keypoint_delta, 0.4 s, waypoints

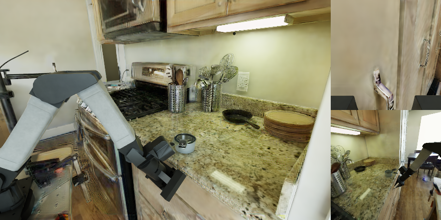R -22 463 523, 43 81 39, -62 58 -52, 22. Camera 361, -1 33 94, 100 3 0

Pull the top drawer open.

R499506500499505492505499497
